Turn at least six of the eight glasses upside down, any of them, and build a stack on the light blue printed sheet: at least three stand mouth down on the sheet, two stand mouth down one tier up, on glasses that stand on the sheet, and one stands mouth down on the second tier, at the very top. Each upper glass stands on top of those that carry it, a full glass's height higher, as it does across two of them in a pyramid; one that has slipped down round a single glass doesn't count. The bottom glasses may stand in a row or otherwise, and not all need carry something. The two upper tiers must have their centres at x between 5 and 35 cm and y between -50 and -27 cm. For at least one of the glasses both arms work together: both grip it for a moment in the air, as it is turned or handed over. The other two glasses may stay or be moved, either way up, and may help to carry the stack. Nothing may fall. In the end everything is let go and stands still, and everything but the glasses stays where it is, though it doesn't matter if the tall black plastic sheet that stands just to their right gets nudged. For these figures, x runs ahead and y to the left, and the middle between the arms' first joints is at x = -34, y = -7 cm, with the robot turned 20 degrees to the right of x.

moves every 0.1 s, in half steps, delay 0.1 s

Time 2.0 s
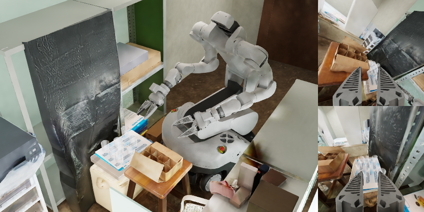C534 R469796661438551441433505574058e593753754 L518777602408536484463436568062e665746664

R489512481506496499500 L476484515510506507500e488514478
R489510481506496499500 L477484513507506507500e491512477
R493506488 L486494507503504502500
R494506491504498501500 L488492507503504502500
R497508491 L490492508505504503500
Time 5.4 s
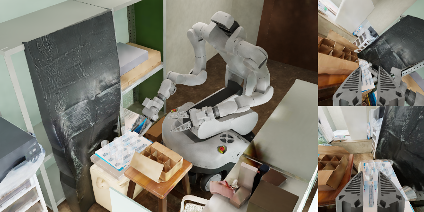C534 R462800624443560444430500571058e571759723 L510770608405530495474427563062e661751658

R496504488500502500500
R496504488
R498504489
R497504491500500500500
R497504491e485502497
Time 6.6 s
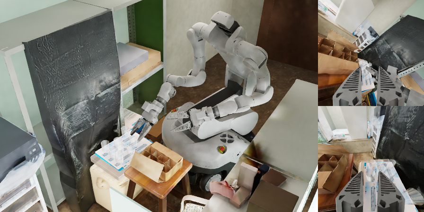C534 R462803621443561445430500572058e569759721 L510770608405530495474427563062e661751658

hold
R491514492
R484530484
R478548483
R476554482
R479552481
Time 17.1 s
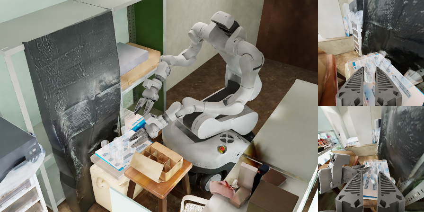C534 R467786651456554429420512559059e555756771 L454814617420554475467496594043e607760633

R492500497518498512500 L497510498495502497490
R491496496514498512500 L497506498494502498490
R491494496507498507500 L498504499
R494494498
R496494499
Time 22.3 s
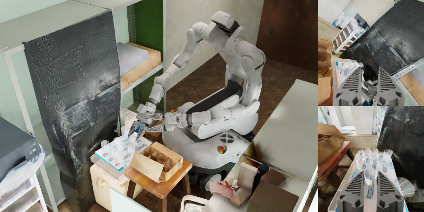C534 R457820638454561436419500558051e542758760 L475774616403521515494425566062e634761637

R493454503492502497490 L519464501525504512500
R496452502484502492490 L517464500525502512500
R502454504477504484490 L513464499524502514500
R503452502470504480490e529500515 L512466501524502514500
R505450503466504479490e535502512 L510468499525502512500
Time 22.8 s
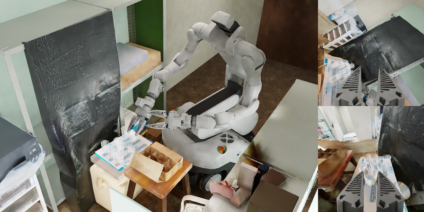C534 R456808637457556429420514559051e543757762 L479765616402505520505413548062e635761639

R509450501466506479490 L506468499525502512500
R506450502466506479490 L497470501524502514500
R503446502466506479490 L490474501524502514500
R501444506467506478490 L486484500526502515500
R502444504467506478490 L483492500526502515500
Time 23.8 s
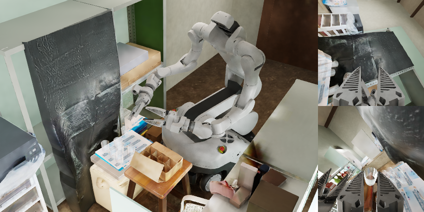C534 R458778636465517408441572536051e556759761 L476757617404482521522404519062e629762640

R501448498466508479490
R501452496467508478490
R502452494467506478490
R503458492466506479490
R501468491469506482490
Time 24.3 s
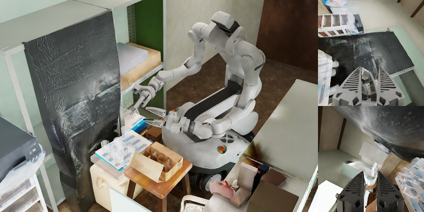C534 R460764633462496408457589514051e563761754 L477758617404482521522404519062e630762640

R504482491478504486490
R504486491482504488490
R505486489479504488490
R504488491481504489490
R500490493485504490490
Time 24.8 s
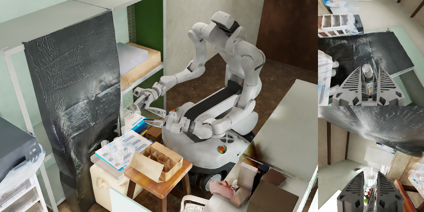C534 R461759630458482411468595496051e568761747 L477758616404482521522404519062e630762639

R500492493485502490490
R501494491484502492490
R499494490484504492490
R499494490483504489490
R499496494487502491490
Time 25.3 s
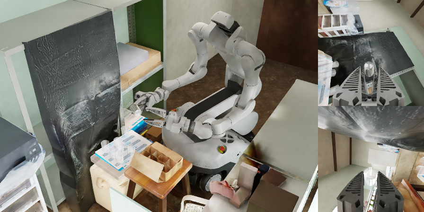C534 R462758628454474415476596484051e571761742 L477758616404482521522404519062e630762639

R498498499495502497490
hold
hold
hold
hold
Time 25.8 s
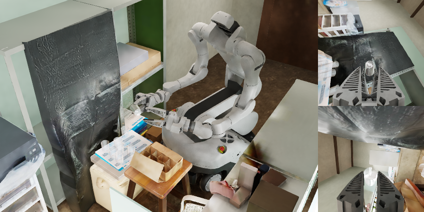C534 R462757627453472416478596480051e572761740 L477758616404482521522404519062e629762639

L475496505
L450492510
L443488510
L448488506
L463490504
L477492502
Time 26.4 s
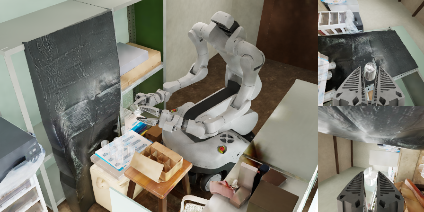C534 R462757627453472416478596481051e572761740 L467756619404482521522404519062e623762639

L488496499498500499469e496498488
L494498498498500499469e501498488
L498500496500500500487
L498500496500500500489
L498498496499500502489
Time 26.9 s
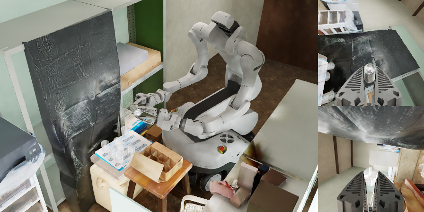C534 R462757627453472416478596481051e572761740 L464756619404483521521404519043e622762637

L499498497499500502489
R500498500500500500514
R501498503500500500508
R504506529500500500505 L507496478
R508514553 L517494461
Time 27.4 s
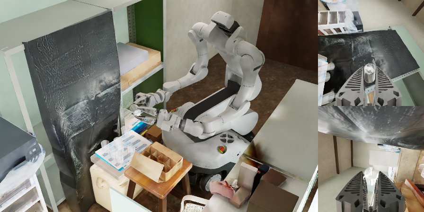C534 R462757628453472416478596480059e573761741 L464756618404483521522404519043e622762637

R506518552513502506500 L522504460488494492490
R504518541526504515500 L521516468474488485490
R496524538532506517500 L519536493469486482490
R490528539532506517500 L515550510469486482490
R484532530532504517500 L509556526472486481490
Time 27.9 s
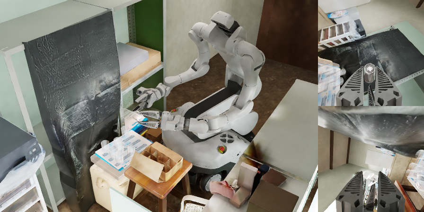C534 R463761639452482414469595497058e575759751 L468761611401496515510408538043e627762637

R478536526533504515500 L505556525473486479490
R474538521533502515500 L503556528473490479490
R472538517533502515500 L503556528472490481490
R469540510533500515500 L501558527473492479490
R468536505532500517500 L499560526473492479490
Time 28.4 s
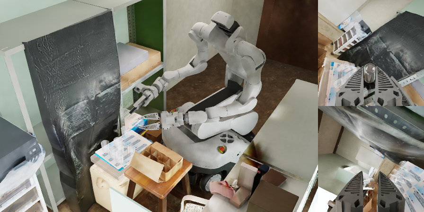C534 R457772645451501413457587525058e572759758 L468776618401517503489421561043e632761645

R466534501534498518500 L498558525471494478490
R468534498533498515500 L499560523473496479490
R471534493533496515500 L498558518473496479490
R472536491533494515500 L496562517471496478490
R471534490533494515500 L494558516471500478490
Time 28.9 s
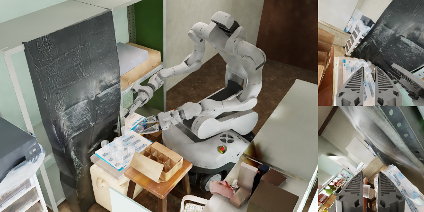C534 R450782645451521415446570548058e562759761 L467791624407535492472443578043e631762647

R471534490533494515500 L492554512473500479490
R473534489533492515500 L492554509471502478490
R474534492533492515500 L494552508471502478490
R474532492533492515500 L493548503470504480490
R477528492532490517500 L493546503472506481490
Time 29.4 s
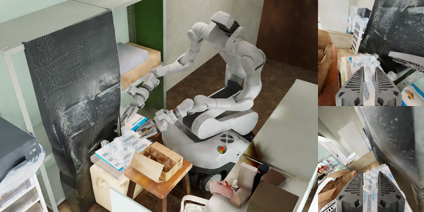C534 R444792643453539421435546561058e550759761 L465805627414548482465471589043e624762644

R482514495519494511500 L497528498482504488490
R481512497519494511500e470498487 L497522498482504488490
R484522494525492512500 L497526501476506486490
R487514494519494511500 L497522501482504488490
R485508497517494511500 L499516494490502493490
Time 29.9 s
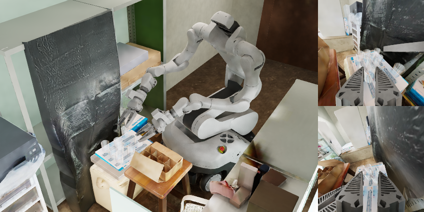C534 R442798641454550427427526563058e541758759 L464812627419554475467494594043e618762641

R487512498519494511500 L498514499493502496490
R487510498518494509500 L500514500495502497490
R488504499513494509500 L498510499
R487506501515494510500 L498506499
R488508499518494509500
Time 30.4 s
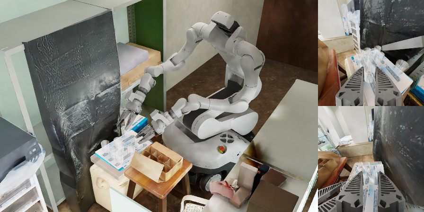C534 R441801640454557431422512561058e534757758 L464815627421555474468499595043e616762640

R488506499519492511500
R488502499515494510500
R487498501506498506500
R492496502
R494496501
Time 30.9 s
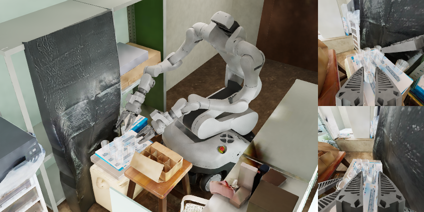C534 R440803640454561435419501558058e530755757 L464815627421555474468499595043e615762639

R494498501
R494498501
R496498499
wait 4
R496516495 L500508500
R491532492 L500516500
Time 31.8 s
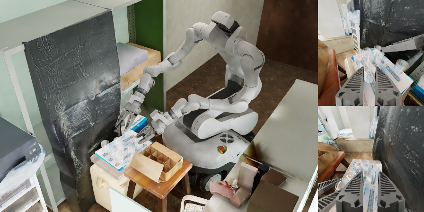C534 R439803640454561435419500558058e530755756 L464816627421555474468499595043e615762639

R491544489 L502520501
R489550488 L502518501
R490550486 L502514501
R488544485 L501512503
R490530486 L499508502
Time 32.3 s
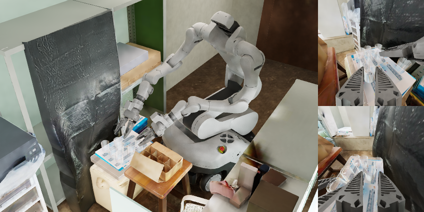C534 R437816637454561436419500558058e530756753 L464819626421555473468499595043e616762639

R491520489 L499504502
R490510486 L499502502498502499514
R490502483 L501502503498502499514
R490496483 L507488504500500500511
R492496487 L516472506
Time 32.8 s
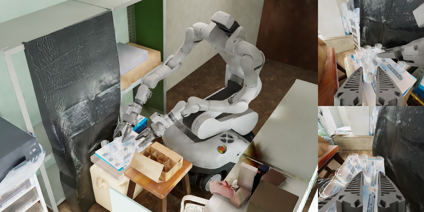C534 R434820634454561436419500558058e529756750 L464819626421555473468500595054e616762639

R497498493500500500478 L519464503508502503500
R499500497500500500478 L521466502513502506500
R501502498500500500488 L522466500519504508500
R501500498500500500488 L522466503522504510500
R503480499500500500488 L523464498522504510508
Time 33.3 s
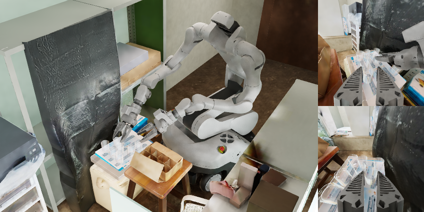C534 R433819633454561435419500558049e528756748 L467809627417552481470488595055e622762639

R503458499 L522464500522504510508
R499432502 L521462497522504510505
R499422504 L521462497524504511500
R501424503488504492490 L521462497524504511500
R502430501476510486490 L520462499522504510500
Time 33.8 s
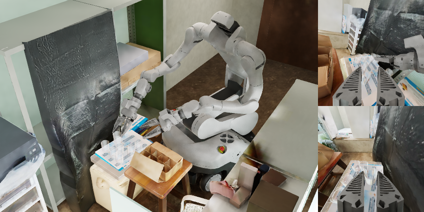C534 R433805633454560435419502559048e527756749 L471798625411546493476466591062e631761638

R515446503469512482490e544518498 L518462498522504510500
R525450502467512480490e553520500 L519462496523504513500
R535452502466510479490 L518462495523504513500
R531450504465510481490 L518460495524504511500
R532454507465510481490 L515460496524504511500
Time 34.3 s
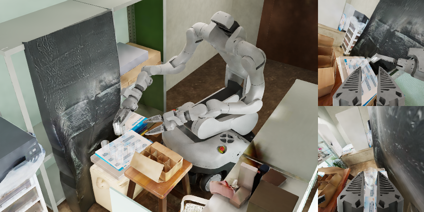C534 R436789633455547424428530562048e536759750 L475787623407536505483446582062e637760639

R534454506465508481490 L514460497524504511500
R536456507465508481490 L513462495522504510500e502502516
R536456507465508481490 L513464495522504510500e500502514
R537460506465506481490 L509460497525504512500
R534460506463506483490 L509462494524502511500
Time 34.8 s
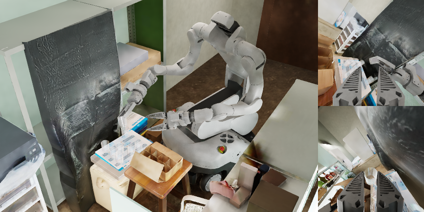C534 R444776634455529415439559552048e550761750 L479777621404524514492429570062e639760640

R534464506463506483490 L507464493524502511500
R534464506463506483490 L507462493523504513500
R533466505466504482490 L506466492523504513500
R531468504466504482490 L504466493524502511500
R529472503465504481490e553496475 L502468494524502511500
